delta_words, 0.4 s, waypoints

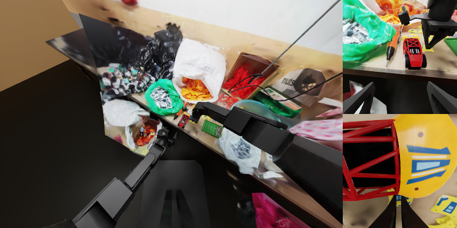R 168 666 327, -2 100 0, 51 1 86, 6. L -5 609 220, 45 34 83, 88 0 -48, 74. Base. Camera 681, 0 87 50, 100 0 0

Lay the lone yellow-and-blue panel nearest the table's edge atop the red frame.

R right 7 up 1 away 1 cw 1 tipright 1 open 1 L right 0 tipleft 1 open 1 B500500500
